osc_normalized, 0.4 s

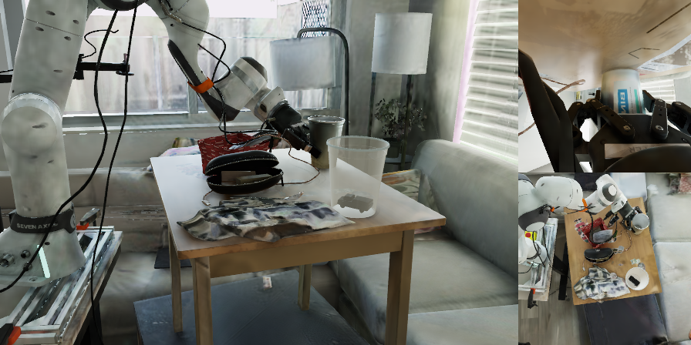R 653 161 40, 66 -56 -50, 64 77 -1, 74. Camera 389 -972 327, 8 95 -29, 100 -8 0

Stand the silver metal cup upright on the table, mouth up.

[0.002, -0.003, 0.004, 0.002, -0.004, -0.008, -1.00]
